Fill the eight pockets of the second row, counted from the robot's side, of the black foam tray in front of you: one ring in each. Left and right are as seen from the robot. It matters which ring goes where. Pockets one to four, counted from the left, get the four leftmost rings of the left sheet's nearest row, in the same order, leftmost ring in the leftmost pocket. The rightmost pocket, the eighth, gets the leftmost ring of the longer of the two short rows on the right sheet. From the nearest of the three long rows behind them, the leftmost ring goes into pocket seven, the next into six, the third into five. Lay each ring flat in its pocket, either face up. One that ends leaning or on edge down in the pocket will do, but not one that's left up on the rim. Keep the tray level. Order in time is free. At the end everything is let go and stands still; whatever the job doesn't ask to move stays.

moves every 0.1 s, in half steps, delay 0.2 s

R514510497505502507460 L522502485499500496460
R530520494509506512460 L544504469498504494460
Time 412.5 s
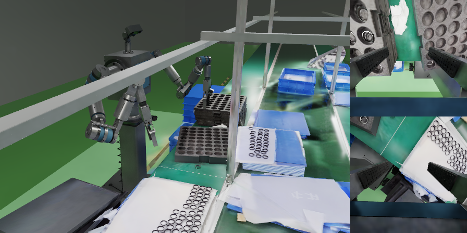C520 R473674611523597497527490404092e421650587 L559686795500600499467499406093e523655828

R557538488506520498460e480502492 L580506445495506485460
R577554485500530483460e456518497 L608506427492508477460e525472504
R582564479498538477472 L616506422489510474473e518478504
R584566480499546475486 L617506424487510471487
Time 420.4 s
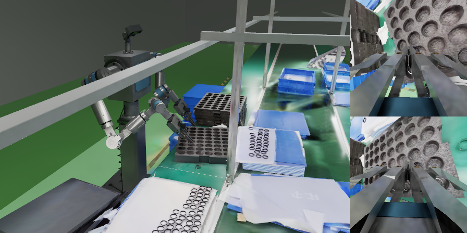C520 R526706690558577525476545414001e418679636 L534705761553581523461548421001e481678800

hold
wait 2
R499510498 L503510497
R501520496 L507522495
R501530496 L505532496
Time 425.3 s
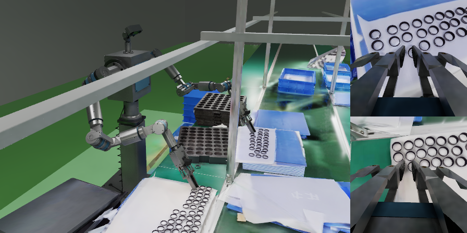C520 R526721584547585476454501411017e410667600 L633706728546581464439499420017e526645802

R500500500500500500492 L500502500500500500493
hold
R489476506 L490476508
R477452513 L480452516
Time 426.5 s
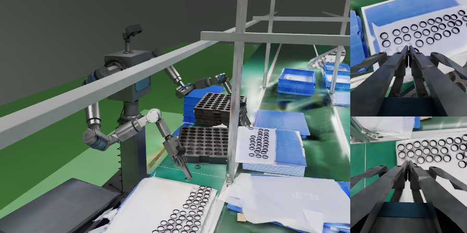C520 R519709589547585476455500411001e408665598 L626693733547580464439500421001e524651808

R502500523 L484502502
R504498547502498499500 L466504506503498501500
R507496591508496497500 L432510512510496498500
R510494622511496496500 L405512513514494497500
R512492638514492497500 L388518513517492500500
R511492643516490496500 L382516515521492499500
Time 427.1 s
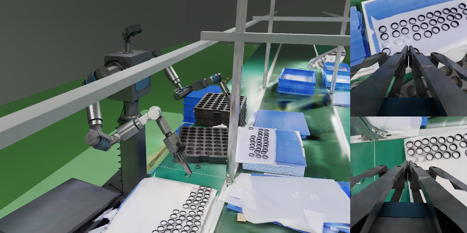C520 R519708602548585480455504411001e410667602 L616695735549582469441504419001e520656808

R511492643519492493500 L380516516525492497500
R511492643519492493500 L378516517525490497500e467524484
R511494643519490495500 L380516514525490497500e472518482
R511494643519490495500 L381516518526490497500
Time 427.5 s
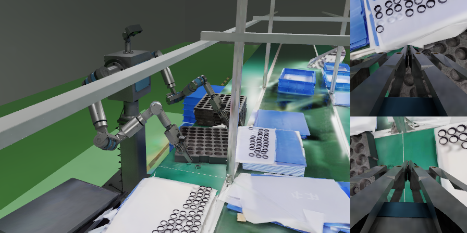C520 R522706636553585495462519409001e416673614 L587698739551585488449519416001e509665804

R511492643519490493500 L380514516526490497500
R511492643519490493500 L380514514525490497500
R511494643519490495500 L386516514523492498500
R511494643518492496500 L390518512521494499500
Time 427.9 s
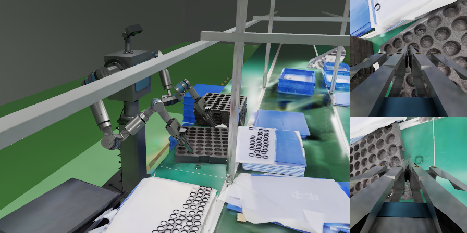C520 R524705662556583509468531410001e419676624 L565701742553584506455534417001e502668799

R509500631513494495500 L402520512515494499500
R509504618511494496500 L417520511510494498500
R506514593508496497500 L435522509508496499500
R506518575506498498500 L449522506506500500500
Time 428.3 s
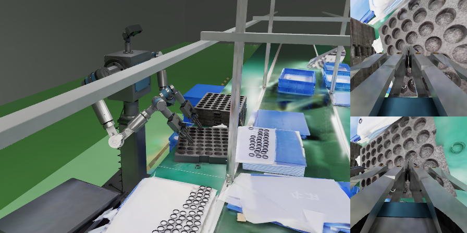C520 R527705690558579521474542413001e421679637 L543704745553582519460545420001e491671792

R504518547 L468518505
R502516529 L478514504
R500508513 L490506502
R499502504 L496502501
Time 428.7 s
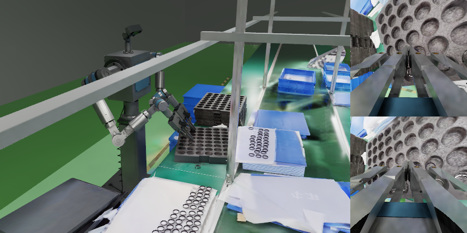C520 R528708704558577525476545414001e421680644 L534709747553581523461548421001e483674791

L500500500
hold
R499512498 L501512497
R501524496 L502522495
R499530498 L501528496
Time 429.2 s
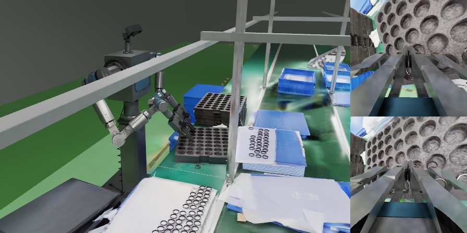C520 R528709705558577525476546414001e420680645 L533710746553581523461548422001e480675792

R500530500 L499528498e477508506
R500522500 L500520500e474508503
R500514500 L498514501
R500506500500500500514 L500506500500498500514
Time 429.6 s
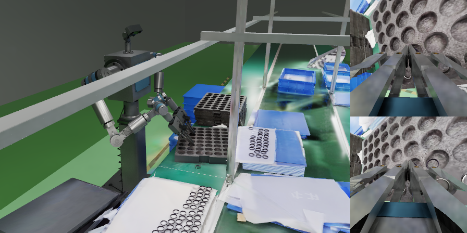C520 R528715705558577525476546415001e418681644 L533715746554581523461548422001e478676793

R499502498498500501512 L500500500500500500512
R498478494498500501510 L500482500500500500509
R498454490 L502466499e494494483
R497452444496502499507 L531444504494500500507e516490486
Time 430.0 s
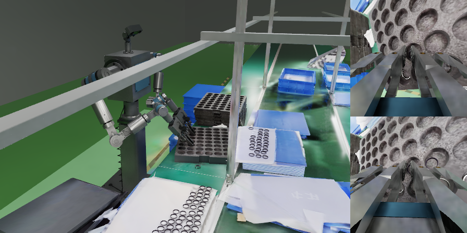C520 R527716704558578524475545414011e417681643 L533715746553581524461548422011e477676793

R490462397492504503507 L557428509490498502507
R487482371489506504505 L586446515487498500505
R485496369489508504500 L604468517485500501500
R484504368487510505500 L611482519484500502500
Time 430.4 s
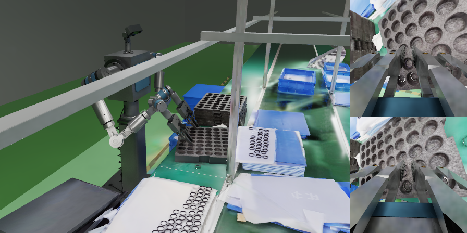C520 R525707686557580519473540413016e419679636 L544703748553583518461543419016e484674792

R486504367485508505500 L613486519481498501500e574486545
R484502368483508506500 L614488520479498501500e577482555
R484502368482510504500 L614486520479500501500
R486502367482510504500 L614486520480500503500
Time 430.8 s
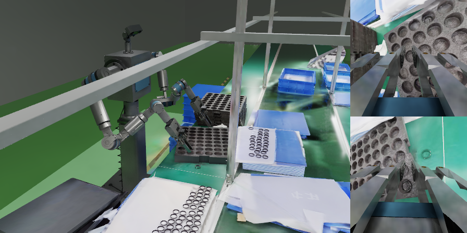C520 R522708662555583508467531411016e417677625 L565701751552585509461533414016e495671798

R484502368483510506500 L614486520480498503500
R485502369485510505500 L613486519479498501500e555472546
R486502367485510505500 L611488519479500501500e555470546
R486502367485510505500 L612488521482500502500
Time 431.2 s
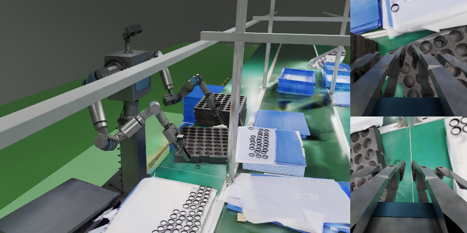C520 R519708634552585494460518410016e413673613 L589698755550586496461518410016e506667806

R484502368484510504500 L611488519482498502500
R486504373487508505500 L602490516485498501500
R487506377489506504500 L592494513487498500500
R493508394491506503500 L578502504491500499500
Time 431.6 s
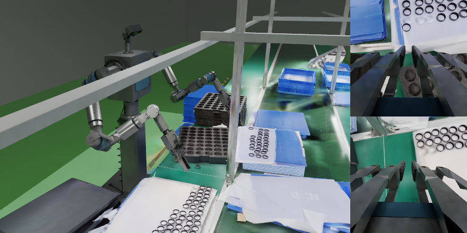C520 R516709606548586481453507412016e408669603 L612696759549586484461506408016e517660813

R498510407492506503500 L568506499494500500500
R513520436 L547516489
R525530459 L534522483
R524524478 L522520485
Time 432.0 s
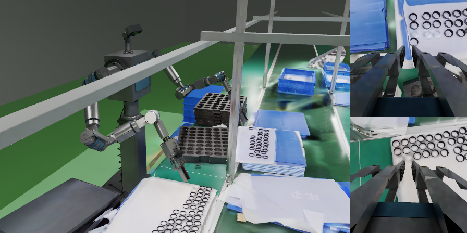C520 R515711585545585474450500414016e405666598 L628697759549585480461500408016e523654814

R518516485 L514512491
R510508492 L507504495
hold
hold
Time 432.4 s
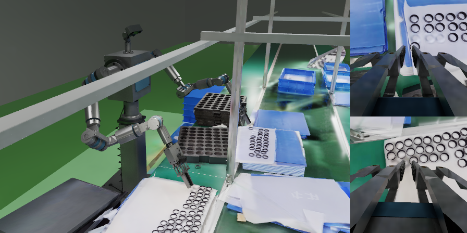C520 R519716580545585474449500414016e406665597 L632701757549585479461500408016e525651812

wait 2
R507506495 L507508495
R513512489 L512514491
R517516488 L515516488
R519518487 L517518488
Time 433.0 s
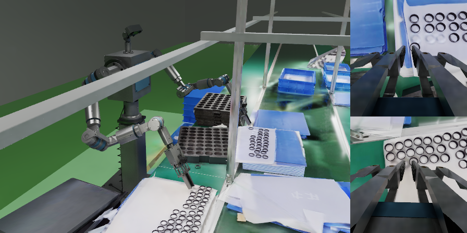C520 R520717579545585474449500414016e407665598 L633702757549585479461500408016e525650812

R517516488 L515516488
R515514488 L511514490
R510508492 L508508493
R506504498 L505504496
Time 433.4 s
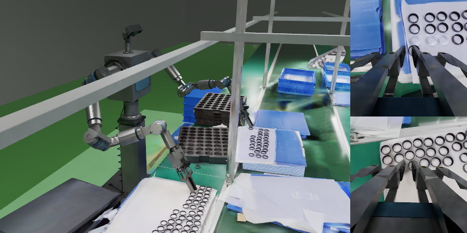C520 R524720576545585474449500414016e409665598 L636706754548585479461500408016e527648810

R502502499500500500484 L504502499500500500484
R502502499500500500484 L502502499500500500484
R502500499500500500493 L499502498500500500493
hold
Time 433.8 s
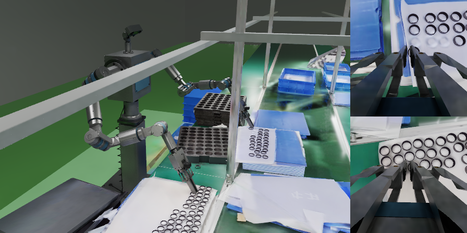C520 R525721576545585474449500414005e409665598 L637707754549585479461500408004e527648809

R488474507 L487476505
R477450513 L476450511
R463442520 L460444519
R449442529 L447444524
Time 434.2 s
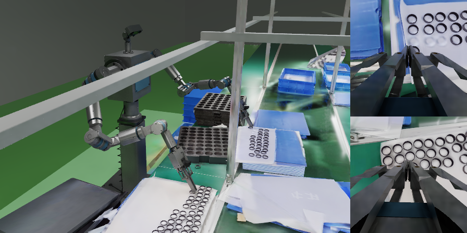C520 R523718577545585474450500414002e409665598 L635703754549585479461500408001e527648810

R466470517 L465470515
R491494503 L489496504
hold
hold
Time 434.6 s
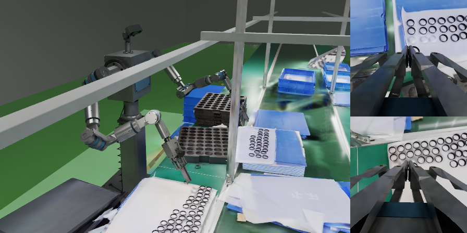C520 R517709581546585474450500413001e406664596 L628694756549585479460500408001e525651812

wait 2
R503500520 L488500502
R505498543502498499499 L476502504
R509496584506496498499 L453508511504500501500
R509496614508496497499 L433510514508500499500
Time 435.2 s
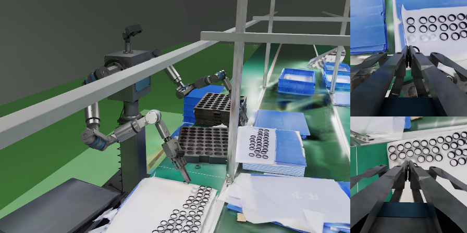C520 R517709583545585474449500414001e407665597 L626694757549585479461500408001e523653813

R511496630509492497499 L414512516513500500500
R512494634511492496499 L404514518516500498500
R513494636513492495499 L402514517518502498500
R513494636515490495499 L400516517518502498500
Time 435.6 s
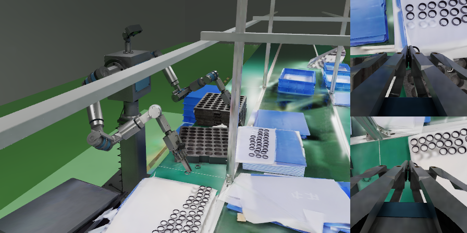C520 R519708607548586481453507412001e412668604 L611696761549586486461507408001e517660814

R511496636515490495499 L400514517519500499500
R511496636515490495499 L400514517519500499500
R511496636516490496499 L400512517520502497500
R511496636516490496499 L400514517521502499500
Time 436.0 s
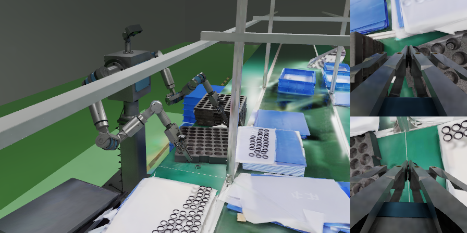C520 R522707636552585493459518411001e417673614 L590698764551586497461520410001e507668814

R513494636515490495500 L402514517521500499500
R513494636515492495500 L402512517520500497500
R511494636515492495500 L402514518518502498500
R511494636515490495500 L404516518516502498500
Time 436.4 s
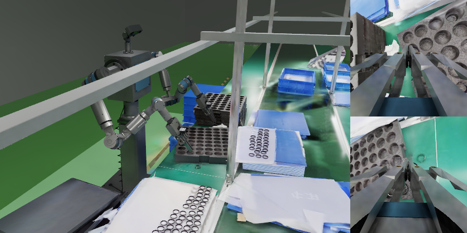C520 R524706665555583507466530411001e421676626 L569701768552585510461534415001e499673813

R511496636513492495500 L412516515515500499500
R511498636511492496500 L420516514513500500500
R510502622509494497500 L435518513508500499500e435522492
R509506607508496497500 L445520512506500500500e427522492
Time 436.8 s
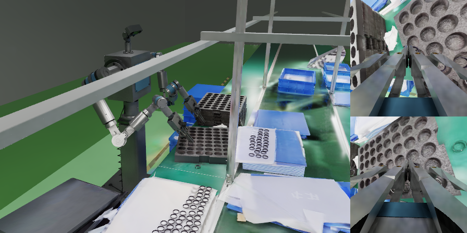C520 R527705693557580518473540412001e424678640 L550704771553582520461545419001e491677812

R507514585506496498500 L454520508
R505518566 L465518504
R503518544 L478514504e453510500
R502512529 L484510504e449510495
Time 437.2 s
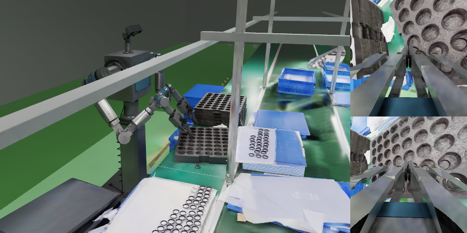C520 R529707714558578524476545414001e425678650 L539707773553581523461548421001e479681811

R502506512 L491506503
R501502502
hold
hold
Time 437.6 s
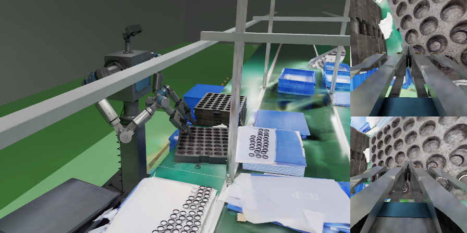C520 R529709719558578524476545414001e425678653 L536709774553581523461548421001e473682812

R499512498 L499512498
R500524494 L497524497
R499530496 L497530499
R499532498 L498530501e463506505
R500524500 L500522500e461504499
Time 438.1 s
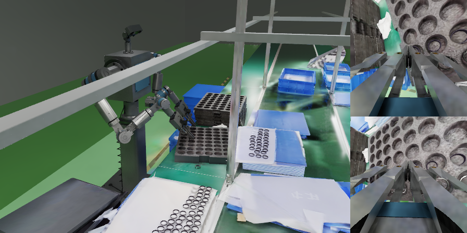C520 R529712718558577524476545414001e424679653 L536712773554581522461547421001e471683813

R499514498 L498514501
R500506500500500500514 L500506500502500499514
R500502500500500500512 L500502500502500499512
R498474494500500500509 L500488500500500500510e486498486
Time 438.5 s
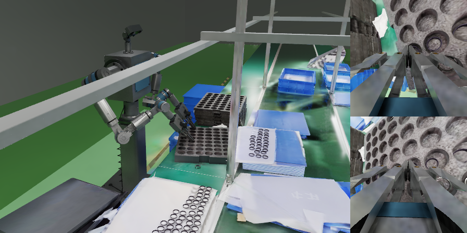C520 R529716718558578524476545414002e422679652 L536716773553581523461548421001e466683814

R498450488 L500474500e488498479
R488452438498502501507 L511454494496502501507
R477462391494504502507 L525438487494504500507
R473484367492508503506 L550446473491504499505
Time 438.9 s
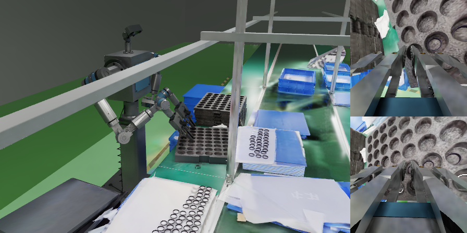C520 R528711715558578524476545414012e423679650 L536713773553581523460548422012e465683811

R472498365492508503500 L571460466489506500500
R471504362489508504500 L581474460485508501500
R472504363489508504500 L583484459484508502500
R472504363489508510500 L583488459484510502500e571482508
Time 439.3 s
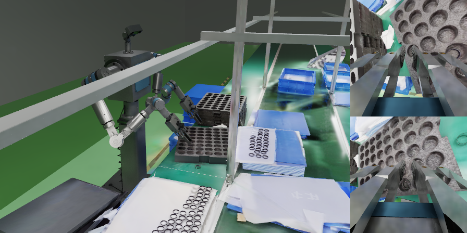C520 R523707688558580517471539413017e419679637 L548703768554583515457542420017e475680805

R470504364488510515500 L583490459484510502500e578482521
R474500365490510512500 L586490462484510502500
R472502365489508510500 L584490461484510502500
R472502363491510510500 L583490459481512501500
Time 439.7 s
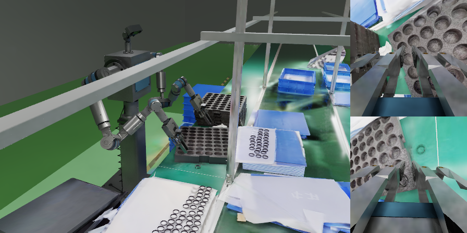C520 R517708660552585507462530412017e416677623 L565700759553585500450532419017e488677806

R472502363490510508500 L583490459481512501500e561476529
R472502363489510504500 L584490461482510502500e567472531
R470502364487510500500 L587488464484510502500
R470502364487510498500 L584490461484510502500
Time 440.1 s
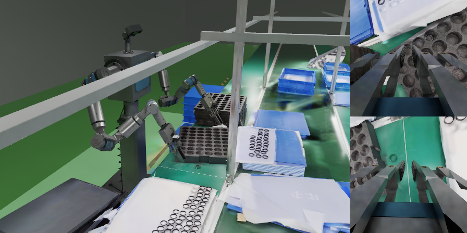C520 R511708631547588497455520413017e410673611 L583699750552584485443520420017e498673809

R470502364487510498500 L583490459482510502500
R467502363487510498500 L584490461484510502500
R467502363485510499500 L584490461485510501500e550462509
R468504365487510500500 L577492461487508500500e549462506
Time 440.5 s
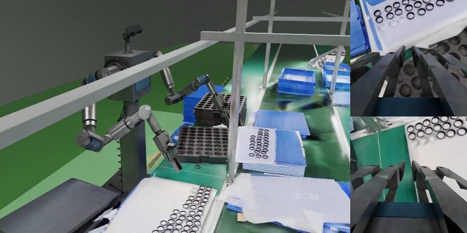C520 R505708602547587485449513415017e398667600 L601697742548582470437510423017e508666810

R471502366491510503500 L572492465487506500500
R471504368491508505500 L562496467490504502500
R475504373492506503500 L556498471492504501500
R481506388494506502500 L542504470496502499500
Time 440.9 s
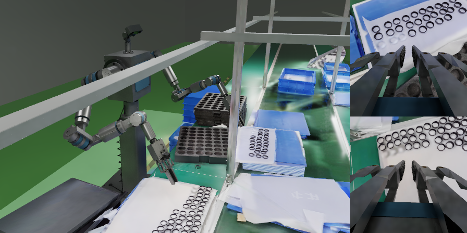C520 R499709574545586474444505418017e387661593 L617697734546580460432502427017e518658810

R485508401494506502500 L534512471496500499500
R504518430 L525514474
R522530454 L518514479
R522526473 L511510483
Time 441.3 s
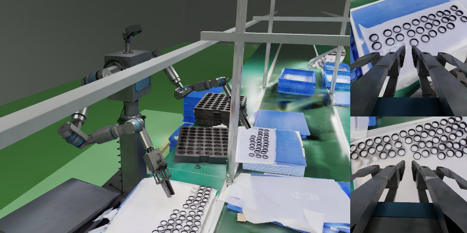C520 R495711551542585469440500420017e384657589 L625699728545578457431500427017e522653807

R517518483 L509508488
R509508490 L504504494
R503502497
Le506496506
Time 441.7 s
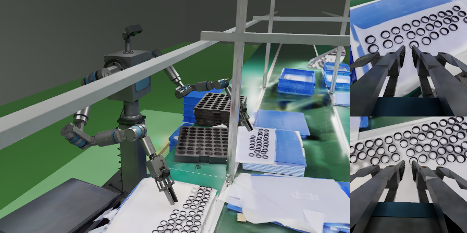C520 R499716546542585469440500420017e387658589 L628701725545578456431499427017e523651805

Le506496506
hold
hold
hold
